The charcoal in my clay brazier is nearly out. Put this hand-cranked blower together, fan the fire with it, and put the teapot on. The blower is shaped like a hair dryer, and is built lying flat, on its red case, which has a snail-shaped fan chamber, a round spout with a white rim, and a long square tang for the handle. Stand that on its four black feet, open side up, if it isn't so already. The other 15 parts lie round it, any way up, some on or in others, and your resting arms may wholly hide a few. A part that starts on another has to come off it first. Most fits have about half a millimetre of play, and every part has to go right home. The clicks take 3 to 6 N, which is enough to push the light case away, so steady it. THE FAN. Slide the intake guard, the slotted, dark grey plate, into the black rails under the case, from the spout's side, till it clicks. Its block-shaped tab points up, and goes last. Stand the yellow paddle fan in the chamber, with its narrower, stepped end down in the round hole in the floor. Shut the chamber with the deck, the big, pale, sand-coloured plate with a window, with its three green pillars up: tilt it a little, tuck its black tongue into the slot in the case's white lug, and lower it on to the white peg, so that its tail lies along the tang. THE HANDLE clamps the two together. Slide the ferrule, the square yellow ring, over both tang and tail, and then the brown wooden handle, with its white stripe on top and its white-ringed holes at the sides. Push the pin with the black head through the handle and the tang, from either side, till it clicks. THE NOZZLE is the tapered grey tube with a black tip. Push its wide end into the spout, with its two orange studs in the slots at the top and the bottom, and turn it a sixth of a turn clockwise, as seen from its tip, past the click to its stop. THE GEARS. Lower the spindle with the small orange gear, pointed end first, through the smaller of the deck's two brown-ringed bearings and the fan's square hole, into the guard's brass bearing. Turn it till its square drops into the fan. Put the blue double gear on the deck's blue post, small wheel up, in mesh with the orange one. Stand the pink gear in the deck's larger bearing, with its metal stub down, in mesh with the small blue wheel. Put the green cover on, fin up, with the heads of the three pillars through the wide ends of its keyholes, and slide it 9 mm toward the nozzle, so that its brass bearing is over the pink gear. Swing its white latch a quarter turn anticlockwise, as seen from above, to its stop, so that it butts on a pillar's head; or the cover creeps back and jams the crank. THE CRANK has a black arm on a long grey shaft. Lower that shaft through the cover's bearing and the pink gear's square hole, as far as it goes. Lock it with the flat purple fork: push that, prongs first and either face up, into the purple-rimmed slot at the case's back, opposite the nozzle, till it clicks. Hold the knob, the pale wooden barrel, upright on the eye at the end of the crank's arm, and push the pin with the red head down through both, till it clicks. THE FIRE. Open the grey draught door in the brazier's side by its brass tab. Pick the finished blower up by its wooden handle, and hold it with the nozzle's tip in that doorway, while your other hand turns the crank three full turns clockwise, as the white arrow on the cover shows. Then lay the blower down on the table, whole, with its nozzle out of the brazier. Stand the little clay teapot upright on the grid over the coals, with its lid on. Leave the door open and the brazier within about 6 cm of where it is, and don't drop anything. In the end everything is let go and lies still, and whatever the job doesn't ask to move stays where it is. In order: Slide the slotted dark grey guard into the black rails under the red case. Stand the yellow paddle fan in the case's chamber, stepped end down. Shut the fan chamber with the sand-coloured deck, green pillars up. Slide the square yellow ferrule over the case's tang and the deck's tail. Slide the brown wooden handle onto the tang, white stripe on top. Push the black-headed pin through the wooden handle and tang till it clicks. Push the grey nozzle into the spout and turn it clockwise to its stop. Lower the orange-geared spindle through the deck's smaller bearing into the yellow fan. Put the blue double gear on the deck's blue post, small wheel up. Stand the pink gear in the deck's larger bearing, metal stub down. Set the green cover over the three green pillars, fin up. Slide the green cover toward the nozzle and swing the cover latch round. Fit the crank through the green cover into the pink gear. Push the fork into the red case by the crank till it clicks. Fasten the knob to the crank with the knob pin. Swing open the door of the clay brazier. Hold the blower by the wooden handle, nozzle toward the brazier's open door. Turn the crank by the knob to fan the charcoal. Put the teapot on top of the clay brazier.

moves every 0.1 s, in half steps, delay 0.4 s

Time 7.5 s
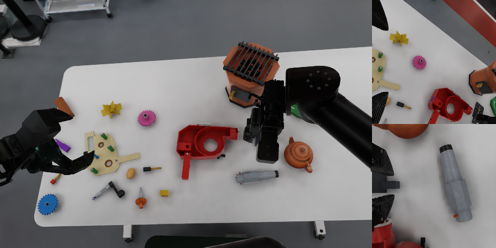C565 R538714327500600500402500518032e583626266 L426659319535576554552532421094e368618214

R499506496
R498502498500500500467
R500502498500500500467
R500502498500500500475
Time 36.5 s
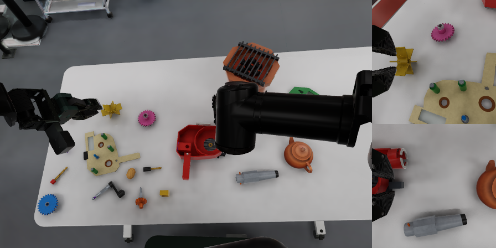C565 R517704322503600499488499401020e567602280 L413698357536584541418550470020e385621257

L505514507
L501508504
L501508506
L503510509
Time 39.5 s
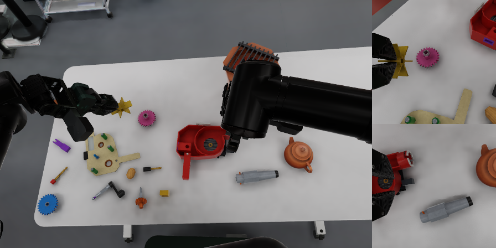C565 R516691320492600502468499405017e575602278 L433690354541587528426550454003e389624260

R490466496502522514500e526500490 L566462478485494492498
R497478508503514509500 L545476487491498495498
R497480504503514509500 L543476486491498495498
R494476497502518510500 L551470482485494492498
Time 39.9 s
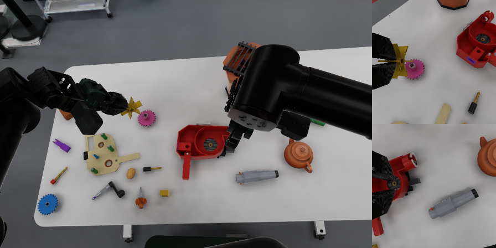C565 R515686319485599504457497410015e579603277 L442685351544587522431548447003e390626260

R492468499504522515500e535484485 L570460476485496490498
R496480501502514510500e530466492 L543478486493498495498
R507482505503514505500 L543476486491498495498
R498476498503518509500 L552470480485494494498
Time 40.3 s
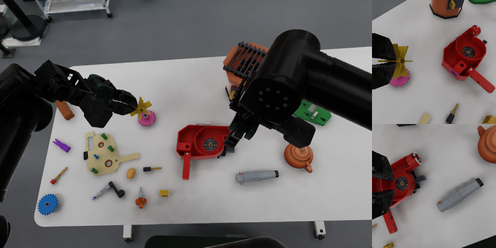C565 R514681319479597508448496415015e583603275 L451680347547587516435546439003e391627260

R496470499504522513500 L570460476485496490498e523516510
R498482502503512509500e524480488 L544472489493498493498e517512507
R496482499501512508500e524478488 L543474486491496495498
R498474498503518509500 L551470482485494494498
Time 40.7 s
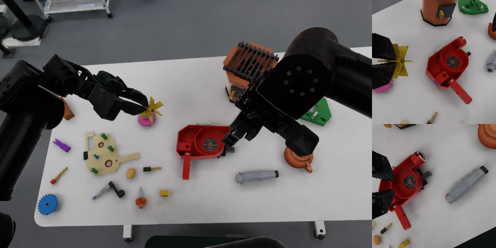C565 R513676318473595513438493422015e589600272 L461675343551586509440543433003e393629261

R498470498504522511500 L570458476485496490498
R498484498503512507500 L543472486493498495498
R496484497503512509500 L541472486491498495498
R494474499502518510500 L551468482485494492498
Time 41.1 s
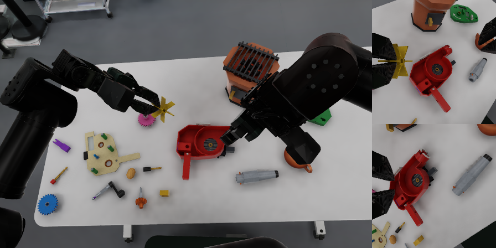C565 R511671318467593518430489430015e594599269 L470670340554584503444539427003e396630262

R495468495502522512500 L568458476485494490498e515490519
R494480497503512509500 L543472486493498495498e504486513
R496482497503512509500 L540474488492498497498
R494474497502518510500 L551470482485494494498
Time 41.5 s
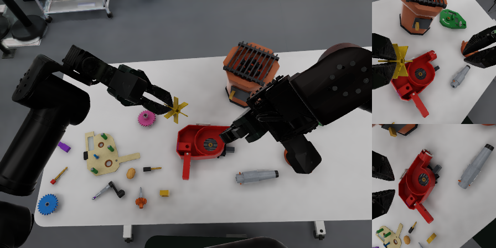C565 R511666317464590523423485438015e599599265 L480664336558581498449534421003e400631265

R495468495502522512500 L567462474485496492498
R491462493503526517500 L541476484493498495498
R491456493505530519500 L515490492e495486505
R491458491503528517500 Le489484504
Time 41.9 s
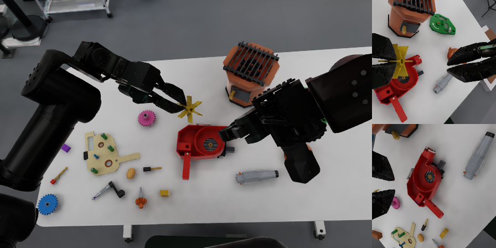C565 R510661317461587529417480447015e604599261 L489659333562578493454529416003e402630267

R489464492504524515500
R491472495504520513500
R495486493501510506500
R492500501499504504500
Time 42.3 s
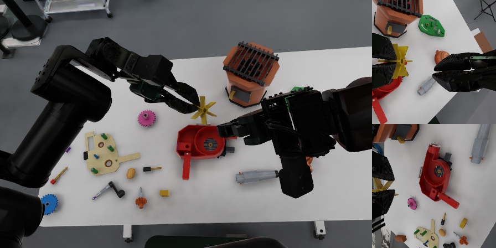C565 R508653316457581539411471464015e609600255 L494656331564576491456527415003e404629269

R488504510501506504500
R486506510501506504500
R487508506500504502500 Le491486503
R487508506500504502500 Le491486503
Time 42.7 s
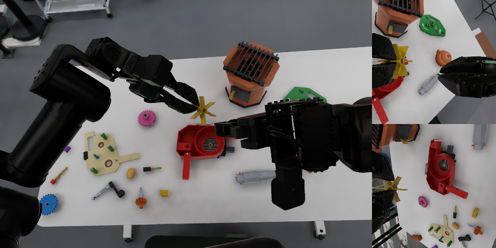C565 R507650315457578545410466472015e611601252 L494656331564576491455527415003e404628269

R487508508500506502500 L496500501
R491508505
R494506499
hold
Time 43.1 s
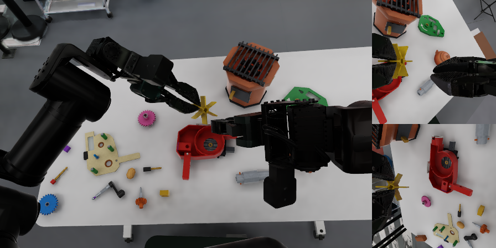C565 R505650318456577547410464475015e610603253 L494655331564576491455528415003e403628269

hold
hold
hold
hold
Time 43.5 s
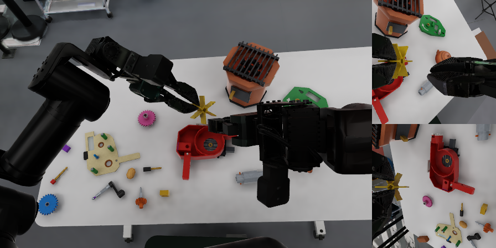C565 R504651318457577547410464477015e610604254 L494656331564576491455527415003e403627270

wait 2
R489516508502500502500
R479530517
R480532511
R484526512
R488520512
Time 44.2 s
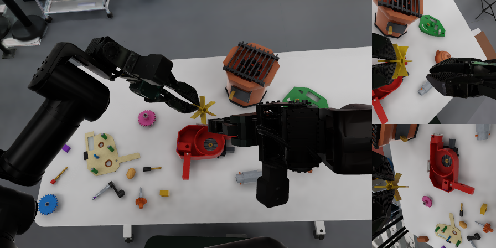C565 R503652319457576549410464477015e609605254 L494655331564576491455528415003e403627270

R490520511
R492514511
R493512509
R495508505
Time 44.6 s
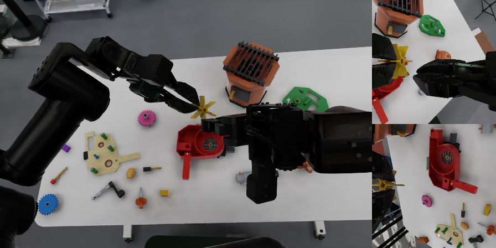C565 R499658321456576548410463476015e606607257 L494655331564576491455528415003e403627270

R495508505
R495510507
R495512507
R497508504
